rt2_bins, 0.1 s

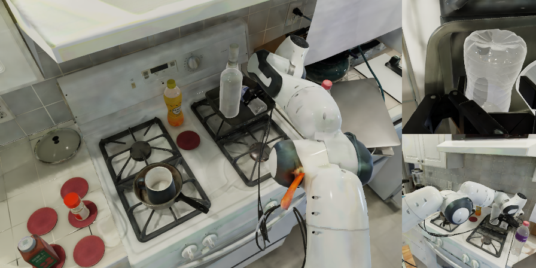R 815 -106 47, 18 28 -95, -33 92 21, 66. Camera -4 260 959, 60 -11 -79, -18 -98 0

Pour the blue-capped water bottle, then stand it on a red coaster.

0 128 128 128 128 128 128 57
